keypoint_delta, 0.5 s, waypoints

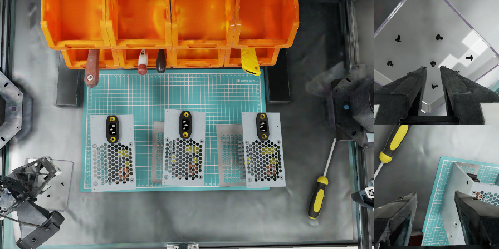R 321 574 -25, -34 93 -16, -89 -37 -26, 39. L -322 766 -16, -2 100 2, -77 0 -64, 13. Camera 806, 2 99 16, 100 -2 0

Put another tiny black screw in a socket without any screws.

R500500500504501501496498499 L500522500505499502498499496
